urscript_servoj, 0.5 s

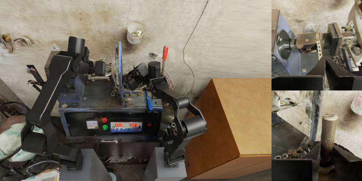R joints 15 91 51 14 -17 -17, 432 -67 169, 76 50 -42, 60 -79 14, 13. L joints -12 82 87 -55 -3 -5, 368 161 279, 64 -8 -76, -11 -99 1, 0. Camera -175 -29 871, 57 -4 -82, -3 -100 3
servoj([0.2560, 1.5865, 0.8890, 0.2420, -0.3003, -0.2959]) # right
rq_move(217) # right
servoj([-0.2130, 1.4259, 1.5201, -0.9637, -0.0587, -0.0836]) # left
rq_move(255) # left

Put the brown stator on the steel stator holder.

servoj([0.2567, 1.5729, 0.9031, 0.2463, -0.3009, -0.2931]) # right
rq_move(255) # right
servoj([-0.2138, 1.4325, 1.5077, -0.9710, -0.0701, -0.0903]) # left
